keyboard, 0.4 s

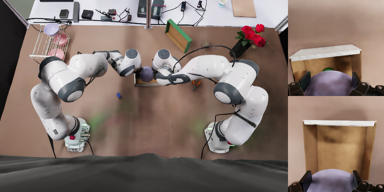R 68 1120 579, -11 98 15, 10 16 -98, 80. L -53 1130 577, 8 99 13, 3 -14 99, 80. Camera 1219, -1 95 32, 100 1 0

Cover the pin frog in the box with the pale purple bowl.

R> d1 f11 s12 k2 L> d1 f11 s12 k2 x1
